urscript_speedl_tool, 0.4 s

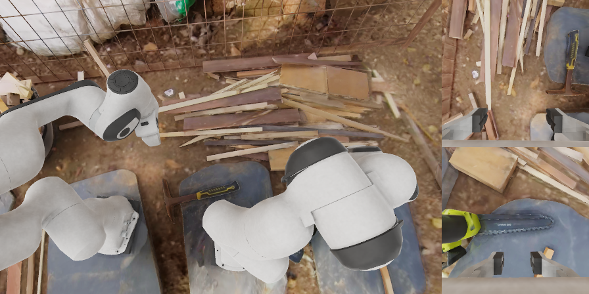R 493 967 55, -4 100 2, 86 2 51, 35. L -230 820 282, -1 100 0, 23 0 -97, 77. Camera 1098, 0 97 23, 100 0 0

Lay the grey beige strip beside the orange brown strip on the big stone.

speedl(in_tool([0.116, -0.010, -0.013, -0.03, -0.07, -0.30]), a=5) # right
rq_move(143) # right
speedl(in_tool([0.000, 0.000, 0.000, 0.00, 0.00, 0.00]), a=5) # left
rq_move(0) # left
